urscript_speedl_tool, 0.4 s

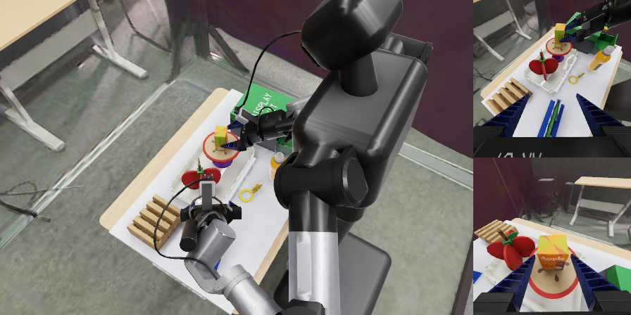R -41 1024 761, -90 43 10, 11 0 99, 74. L -72 971 475, -4 64 77, 100 0 5, 103. Camera 1182, 0 84 55, 100 0 0

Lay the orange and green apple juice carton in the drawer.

speedl(in_tool([-0.001, 0.000, 0.004, 0.03, 0.00, 0.00]), a=5) # right
rq_move(209) # right
speedl(in_tool([0.000, 0.000, 0.000, 0.00, 0.00, 0.00]), a=5) # left
rq_move(0) # left
